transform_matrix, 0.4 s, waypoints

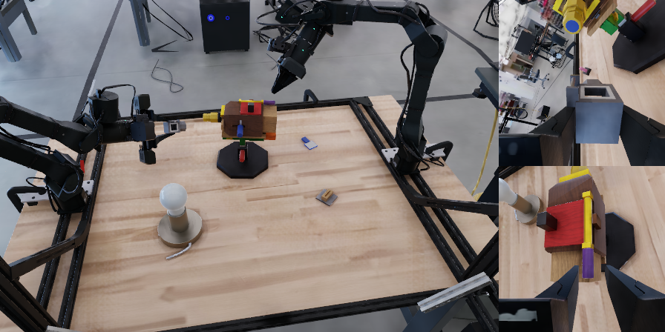R 154 -101 227, -24 60 -77, 91 -15 -40, 22. L 157 199 130, 37 -88 -28, -55 3 -83, 31. Camera -659 95 726, 72 -11 -69, -15 -99 0
right matrix: 0.349 0.906 -0.239 0.154 0.789 -0.147 0.596 -0.101 0.505 -0.397 -0.766 0.227; gripper: 0.022
left matrix: -0.747 -0.550 0.375 0.157 -0.468 0.034 -0.883 0.199 0.472 -0.835 -0.283 0.130; gripper: 0.031

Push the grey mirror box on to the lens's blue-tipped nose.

right matrix: 0.351 0.906 -0.238 0.154 0.790 -0.150 0.595 -0.101 0.503 -0.397 -0.768 0.227
left matrix: -0.911 -0.352 0.216 0.158 -0.256 0.071 -0.964 0.191 0.324 -0.934 -0.154 0.139; gripper: 0.000
